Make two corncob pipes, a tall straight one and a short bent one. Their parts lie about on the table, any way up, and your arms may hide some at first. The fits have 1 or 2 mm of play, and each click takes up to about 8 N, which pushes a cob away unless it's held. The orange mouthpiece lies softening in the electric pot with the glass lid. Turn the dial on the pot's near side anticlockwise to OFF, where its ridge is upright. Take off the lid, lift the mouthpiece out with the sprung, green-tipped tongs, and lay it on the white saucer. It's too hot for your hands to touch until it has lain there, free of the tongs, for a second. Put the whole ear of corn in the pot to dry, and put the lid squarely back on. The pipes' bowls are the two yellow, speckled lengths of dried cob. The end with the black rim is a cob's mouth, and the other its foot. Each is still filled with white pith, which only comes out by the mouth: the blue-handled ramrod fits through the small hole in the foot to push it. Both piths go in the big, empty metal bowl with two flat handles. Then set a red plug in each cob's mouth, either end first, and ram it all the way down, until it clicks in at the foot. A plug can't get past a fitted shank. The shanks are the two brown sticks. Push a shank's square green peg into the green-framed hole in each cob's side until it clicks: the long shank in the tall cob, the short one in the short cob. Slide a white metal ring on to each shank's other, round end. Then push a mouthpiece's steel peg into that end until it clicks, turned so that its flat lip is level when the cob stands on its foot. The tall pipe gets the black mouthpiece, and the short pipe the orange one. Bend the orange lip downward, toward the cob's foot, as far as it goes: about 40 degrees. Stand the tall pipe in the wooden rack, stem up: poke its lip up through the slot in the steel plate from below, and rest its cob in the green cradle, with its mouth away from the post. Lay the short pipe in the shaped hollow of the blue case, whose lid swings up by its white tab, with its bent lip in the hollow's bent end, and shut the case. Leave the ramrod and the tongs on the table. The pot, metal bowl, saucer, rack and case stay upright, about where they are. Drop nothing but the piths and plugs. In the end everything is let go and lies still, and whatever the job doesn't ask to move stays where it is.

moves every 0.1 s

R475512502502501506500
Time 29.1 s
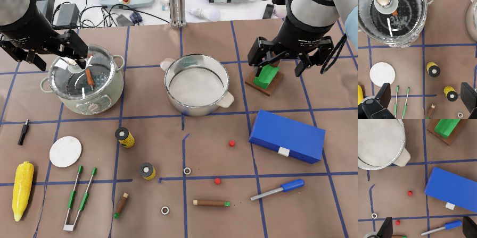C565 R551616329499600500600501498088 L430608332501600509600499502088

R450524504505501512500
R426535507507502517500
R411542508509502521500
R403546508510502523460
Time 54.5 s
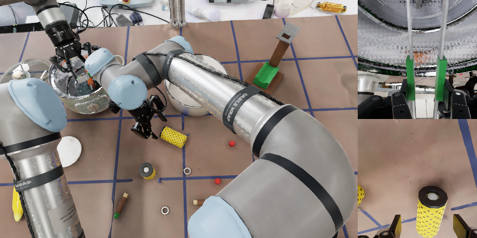C565 R476684323536590477539508592069 L413661361538559429588500547044

R492472464501475554500 L503515481501506500500
R493480460502473557500 L503513486
R494486459502472559500 L502511490
R494492458502472559500 L501507494
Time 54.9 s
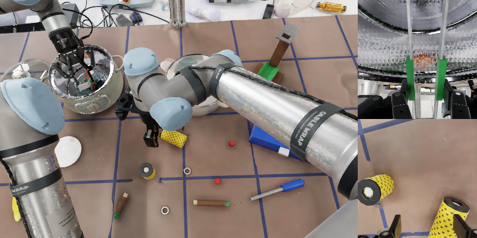C565 R475680315501598480515520597069 L414664358535559428590500544044

R494497457503472560500 L501504497
R494503457503473560500 L500502498500500500494
R495509457503473560500 L500500499500500500494
R495513460503475556500 L500499500500500500494
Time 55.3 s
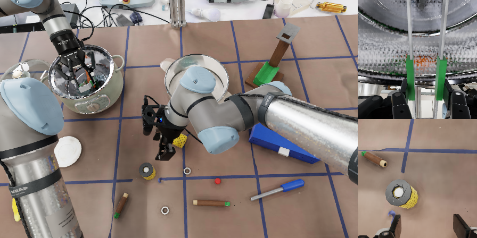C565 R474681305459588475482519597069 L414666357535559428590499543044

R496516463502477552500
R497515470502482542500
R498513477501486533500
R499509485501491522500
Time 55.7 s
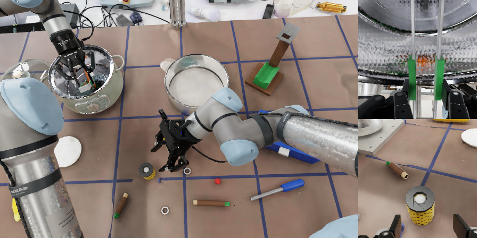C565 R473685296431564465458505591069 L414665357535559428590500543040

R499505491501495514500
R499502495500498507500
R499501498500499504500
hold
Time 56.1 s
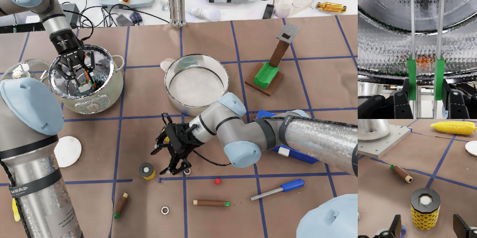C565 R473686294427558463455500589069 L414665357535559428590499543040

hold
hold
hold
hold
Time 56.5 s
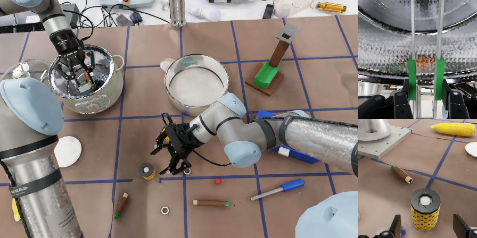C565 R472686294427557463455500589069 L414665357535559428590499543040

hold
R491507495 L500487497
R481514490500502500500 L500473494
R475519487 L500460492
R472521485 L500450491
R476518488 L499446490
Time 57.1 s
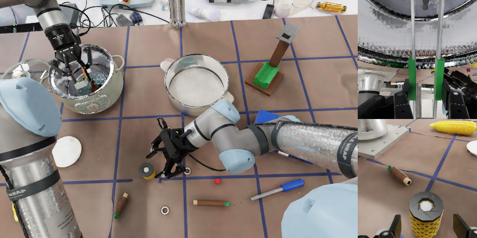C565 R468690292426557464456500590069 L414657356535559428590499543040

R481515490 L499443490
R487510493500500500460 L497441489
R492506495501500500460 L495438488
R495503497501500500460 L490434485500501501500
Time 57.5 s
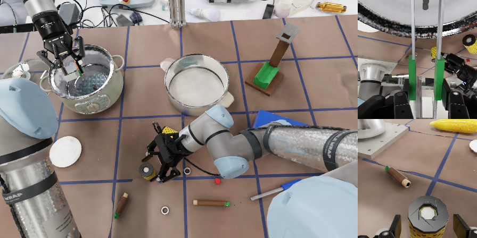C565 R464693290426557464456500590068 L414645353535559428590499543040

R497501498 L485431482500502501500
R498501499500500500460 L481441472500503501500
R499501499500500499460 L478451463500504501500
R500501499500500499460 L477474449500504501500
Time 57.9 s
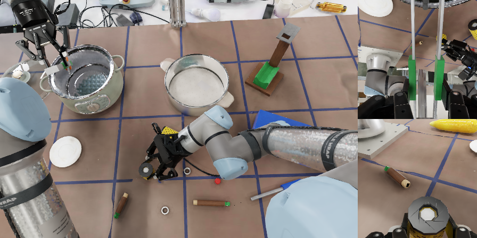C565 R464693290426557465457500590047 L410629349533560427591500542040

R500501499500499499460 L476493438499504500500
L477512431499503500500
L479524427499503500500
L481535427
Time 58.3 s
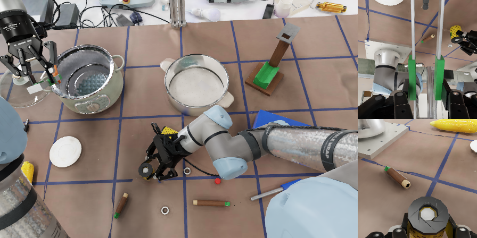C565 R463693290426557464456500590047 L404629332531559426592501539040

L483542428500503501500
L485548430
L487553432
L489556434500502500500
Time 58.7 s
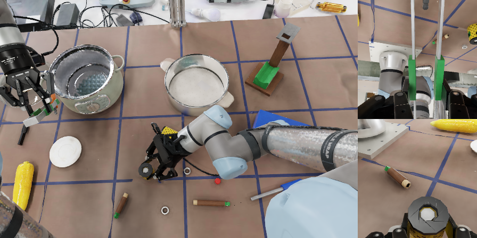C565 R463693290426557464456500590047 L400639315529560425593501537040

L490559436
L491560437500502500500
L491561438
L492558442
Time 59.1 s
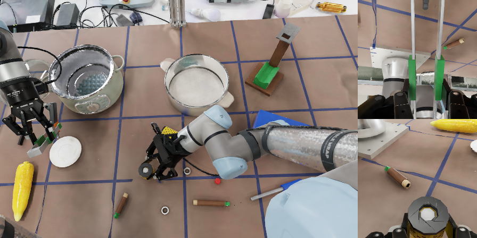C565 R463693290426557464456500590047 L398654300528560425594501535040

L493554446499502500500
L494543457
L496534466
L497522478
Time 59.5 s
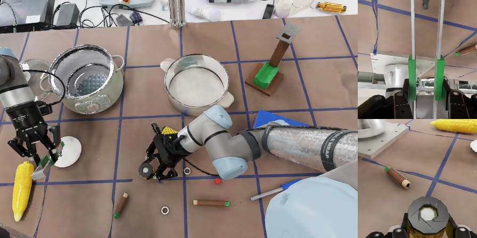C565 R463693290426557464456500590047 L396665289527559424594501534040

L498514487
L499508493
L499504496
L500502498
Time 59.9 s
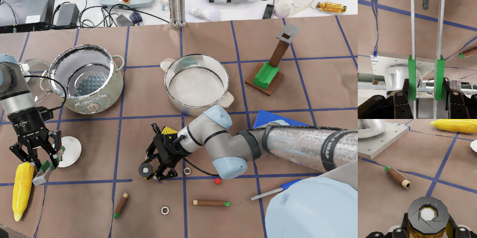C565 R463693290426557464456500590047 L396667287527559424594501534040

hold
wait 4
L500507500
L500514499
L500520499
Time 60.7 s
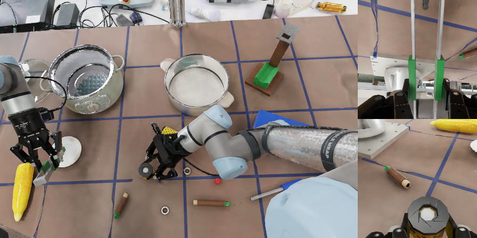C565 R463693290426558464456500590046 L396668286527559424594501534040

L500523499
L500521499
L500517499
L500512500500500500504
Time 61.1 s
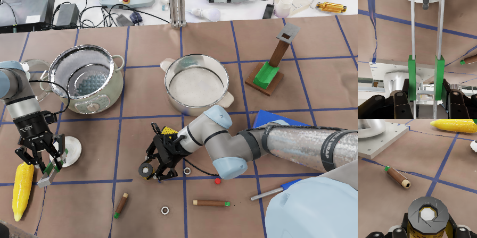C565 R463693290426558464456500590046 L396673286527559424594501534040

L500508500
L500505500
L500503500
hold
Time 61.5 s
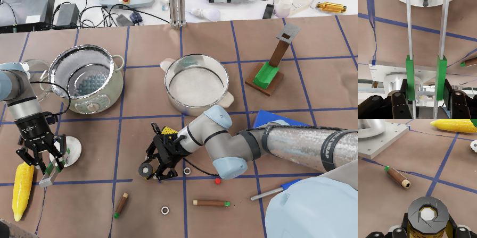C565 R463693290426558464456500590046 L396675286526559424594501534044

hold
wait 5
R501488501500502497490 L500488500
R501475501500503494490 L500477500
R501474505499509481490 L501472497503502501500
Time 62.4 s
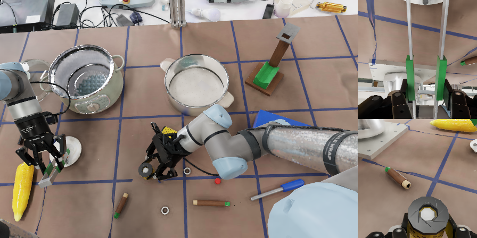C565 R463692290427559464457501590046 L396674286527559424594501534044

R502475509499514469490 L502471495506503501500
R502483513499520457490 L507489485517510502500
R503489515500525448490 L512508476527516502500
R504493517500528442490 L516525468536521503500
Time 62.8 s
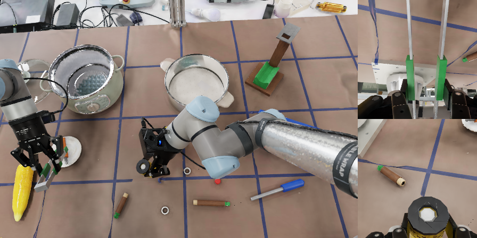C565 R464687292446580472473515595046 L398670283521568430596499528044

R505494518501529439490 L518537463542525503500
R505494518501530437490 L520543461545527504500
R506493518501529437490 L520546460547528504500
R506494517501529436490 L520547462544526504500
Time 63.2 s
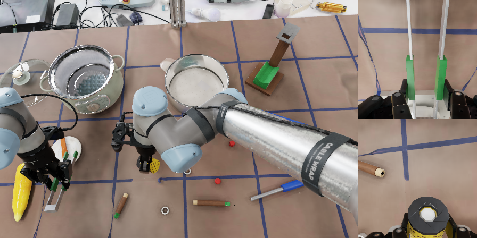C565 R465687295482596479502521598046 L402678275508587452600495508044

R506493516501529436490 L518548465541524504500
R505496515501527439490 L514549475531518503500
R505499513501525443490 L510549483521513502500
R504510510501519456490 L506542490512508501500
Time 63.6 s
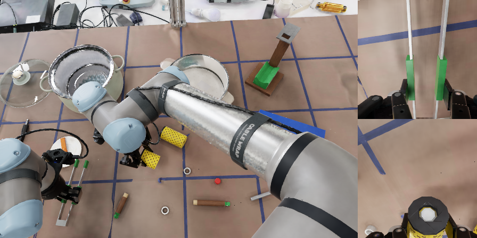C565 R466687300533592477538510592046 L406691267499598482599499488044

R503521507500513468490 L503534495507504501500
R502526504500508480490 L502525497503502500500
R501527502500504489490 L501519499
R501523501500502494490 L501512500
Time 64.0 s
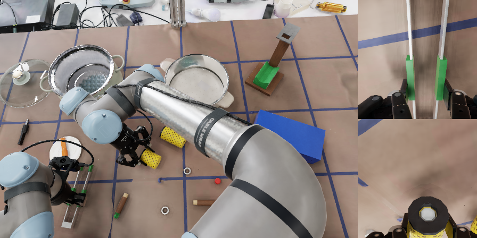C565 R466692301548583474546501589046 L406698266498599486599500485044

R501518501 L501508500
R501512501 L500504500501500500522
R500507501 L500503500501500500522
R500504501500500500522 L500501500501500500522
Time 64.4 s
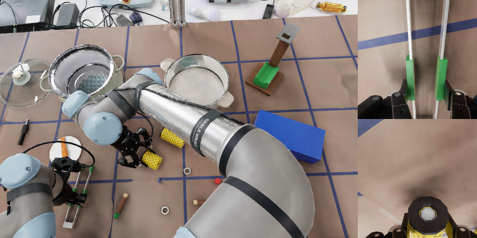C565 R467696301550582473547500588046 L406700266498599486599500485052

R500502501500500500522 L500501501500500500522
R500501500500500500522 L501500501500500500506
R500500500500500500522
R500499500500500500522
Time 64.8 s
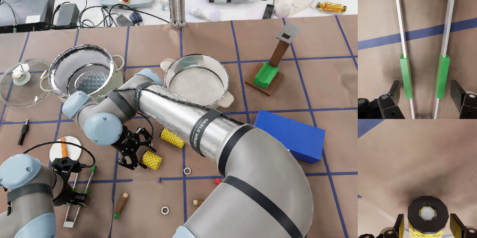C565 R467697301550582473547500588065 L406700266498599486599500485066

R500499500500500500507
hold
hold
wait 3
L499482499
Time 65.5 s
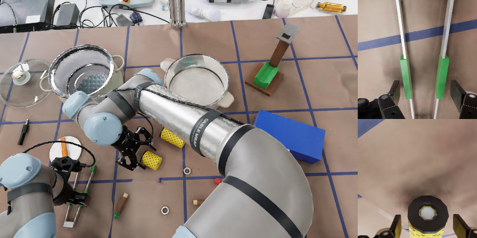C565 R467697301550582473547500588068 L407700266498599486599500485066

L498463500
L478457506505496500508
L458458513509493500508
L435466520514489500508
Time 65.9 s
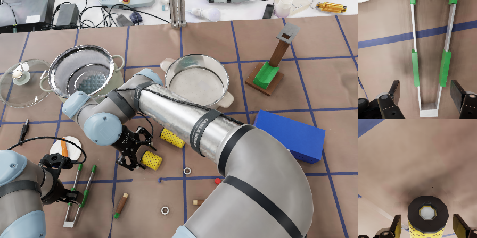C565 R467697301550582473547500588068 L402691267499599489599500488070

L418474525517486500508
L407479528519485500500
L400482530521484501500
L404484528520485501500
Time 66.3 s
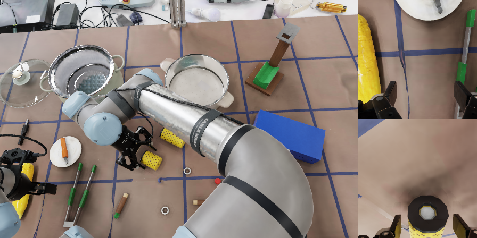C565 R467696301550582473547500588068 L385686273500600502600500498074

L409486526519485501500
L426489521515488501500
L441491516512491500500
L461494510508494500500
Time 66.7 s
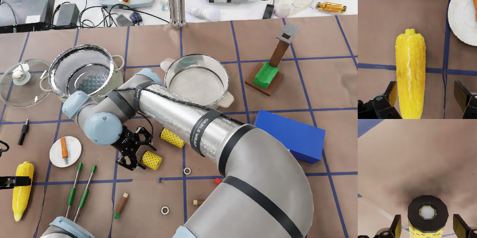C565 R467696301550582473547500588068 L363683280498598518599500511074

L476497506505497500500
L487498503503498500500
L493499502
L497499501
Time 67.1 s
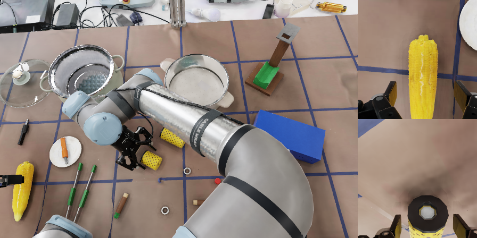C565 R467696301550582473547500588068 L359682281498598521599499513074

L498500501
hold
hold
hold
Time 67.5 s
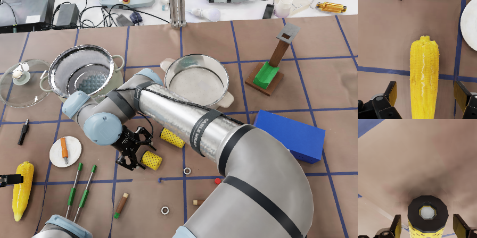C565 R467696301550582473547500588068 L358682281498598521599499513074

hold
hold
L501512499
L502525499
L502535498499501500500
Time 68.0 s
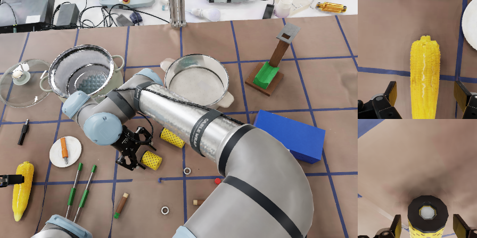C565 R467696301550582473547500588068 L358684281498598521599500513074

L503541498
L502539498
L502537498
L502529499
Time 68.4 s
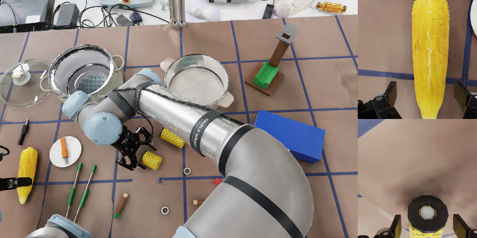C565 R467696301550582473547500588068 L358693281498598521599500512074

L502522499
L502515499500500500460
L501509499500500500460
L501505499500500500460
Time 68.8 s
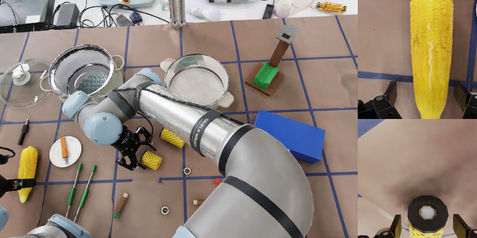C565 R467696301550582473547500588068 L359698281498598521599500512066

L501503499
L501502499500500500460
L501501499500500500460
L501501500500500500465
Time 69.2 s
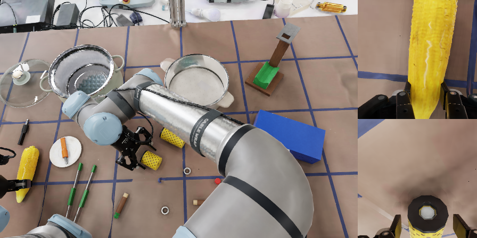C565 R467696301550582473547500588068 L359698280497598521599500512035

L501500500500500500465
L500500500500500500465
R491484505 L500499500500500500537
R481467511 L500499500500500500537
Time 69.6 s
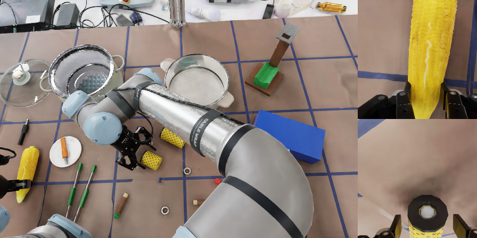C565 R466695301550582473547500588068 L359698280497598521599500512035

R494461511503499499500 L500499500500500500537
R511462510506499498500 L500498500500500500537
R544472505511498496500 L500498509500502500528
R571479502515497495500 L499498518500505500512
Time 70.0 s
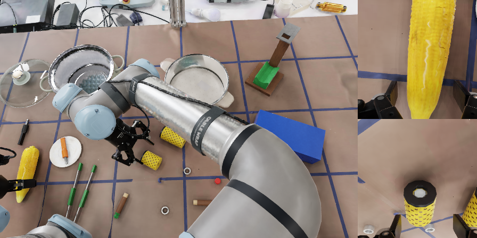C565 R468687303552583477546495589068 L359698281498598521599500512072

R592487499518497495476 L499499527500507500500
R604492497520497494476 L499500532500508500500
R610494495521496494476 L499501534500508500500
R613495494521496494490 L499501534500508500500
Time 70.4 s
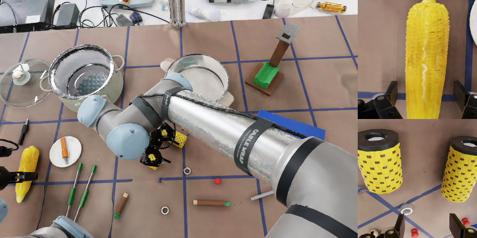C565 R491684303556582492543479588053 L359698288499598521600500506072

R614495494521496493485 L499501528500507500500
R615495493521496493500 L499502522500505500500
R615495493521496493500 L499502514500503500460
R615495493521497493500 L499502509500502500460
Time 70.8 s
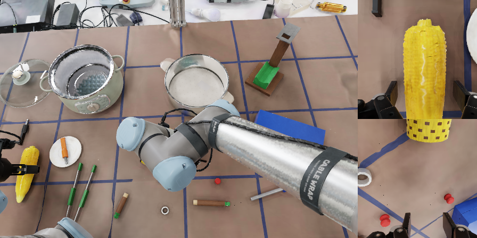C565 R519683302560579508538462584045 L359698293500598521600499501072

R615495493521497493500 L499501505500501500460
R615495493521497493500 L499501503
R615495493521496493500 L499501502500500500460
R615494492521496493500 L500501501500500500460
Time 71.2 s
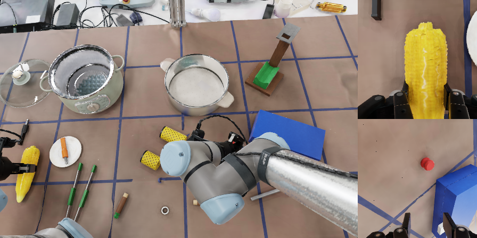C565 R546683301564573524533446577045 L359698294501598521600499500040

R607494492519496494500 L500500501500500500460
R600494492518497494500 L500500500500500500460
R580494492515498495500
R563494493512499496500
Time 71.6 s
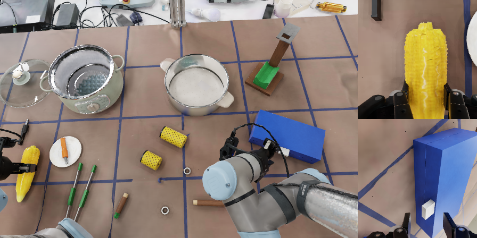C565 R570682300566566537528433569045 L359698294501598521600499500040

R542496495508499497500
R526497496504500498500
R514498498
R507499499
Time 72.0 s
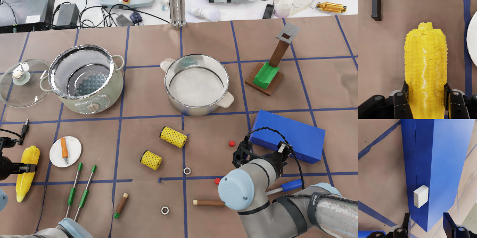C565 R577681299567563540527429566045 L359698294501598521600499500040

R504500499
R502500500
hold
hold
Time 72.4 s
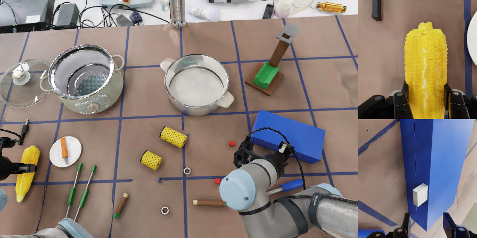C565 R578681299567562540527429565045 L359698294501598521600499500040

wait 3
R501505504 L500484500
R503510509 L500468500
R505514514 L500453502
R506517517 L499443503
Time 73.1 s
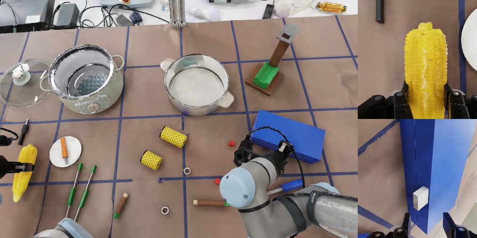C565 R579683300567562540527429566045 L359692294501598521600499500040

R506519518 L508440518500502501490
R506520518 L517439533500504501490
R505512515499500501500 L528440552500506501490
R504504512498500501500 L536441566500508500490
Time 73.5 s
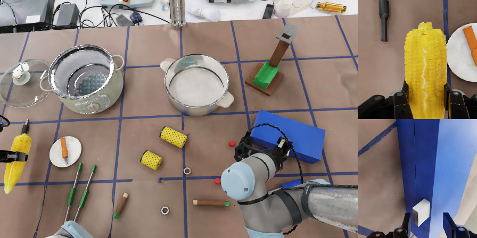C565 R580687304567562539527430566045 L362678301501598520600500498040

R503496510497500502500 L543445577500509500490
R503491508496500502500 L547449584500510500490
R503483509492500504500 L550454588500510500490
R504476510489500505500 L552459591500511500490
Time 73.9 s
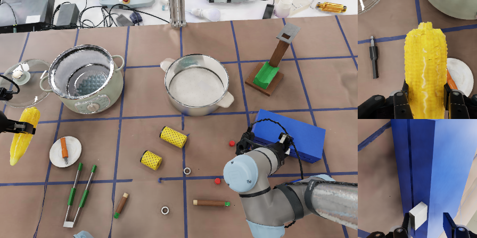C565 R581685307566565537528433569045 L373666320503598520599500490040

R505470514485500506500 L553463594500511500490
R506465516483500508500 L554467595500511500490
R508463520481500508500 L555472596500511500490
R509462522480500509500 L555476597500511500490
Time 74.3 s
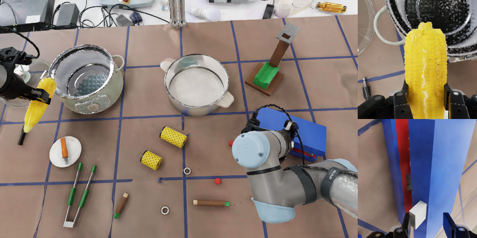C565 R582679310563572529531443576045 L383658340504598520598499482040

R511464526479500509500 L556482597500511500490
R512465528479500509500 L556488598500511500490
R513469531479500509500 L552497592500510500490
R514471533479500510500 L549504586500510500490
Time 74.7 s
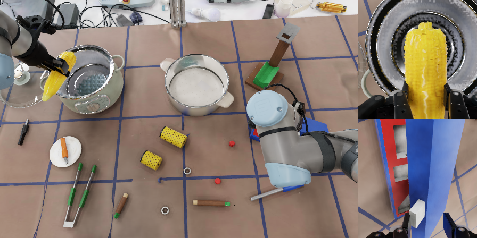C565 R585671316558580515535460585045 L396654363506598520596499473040

R515476536479500510500 L537516565500507500490
R516479537479500510500 L527526546500505500490
R516484539479500509500 L516536527500503500490
R517488540479500509500 L509544516
